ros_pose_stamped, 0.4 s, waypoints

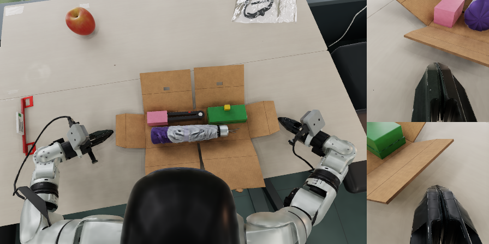R 292 -298 31, 65 60 -46, 67 -74 -1, 0. L 250 226 32, 51 -79 -33, -84 -54 -1, 0. Camera 76 3 671, 31 0 -95, 0 -100 0
right_pose: {position: {x: 0.2915, y: -0.2981, z: 0.0314}, orientation: {x: -0.798, y: -0.307, z: -0.482, w: 0.190}}
right_gripper: {position: 0.0000}
left_pose: {position: {x: 0.2495, y: 0.2255, z: 0.0316}, orientation: {x: 0.714, y: -0.392, z: 0.511, w: 0.276}}
left_gripper: {position: 0.0000}

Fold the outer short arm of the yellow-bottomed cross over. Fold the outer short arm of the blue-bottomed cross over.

right_pose: {position: {x: 0.2938, y: -0.2754, z: 0.0485}, orientation: {x: -0.800, y: -0.310, z: -0.480, w: 0.187}}
left_pose: {position: {x: 0.2519, y: 0.2004, z: 0.0428}, orientation: {x: 0.720, y: -0.390, z: 0.505, w: 0.272}}
